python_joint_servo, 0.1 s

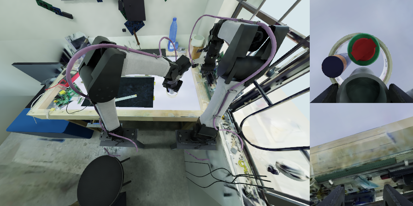R joints -10 118 105 -78 7 -82, 381 -310 130, -4 -11 -99, 95 -31 0, 33. L joints -52 108 77 -35 -9 -20, 296 -104 90, 37 -21 -90, -49 -87 0, 43. Camera -88 -11 546, 50 4 -87, 4 -100 -3
right.servo_j([-0.177, 2.058, 1.826, -1.360, 0.121, -1.434])
right.gripper.move(0.033)
left.servo_j([-0.899, 1.888, 1.337, -0.610, -0.164, -0.350])
left.gripper.move(0.043)

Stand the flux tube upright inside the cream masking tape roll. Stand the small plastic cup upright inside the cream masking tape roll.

left.servo_j([-0.902, 1.910, 1.298, -0.552, -0.164, -0.353])
left.gripper.move(0.041)
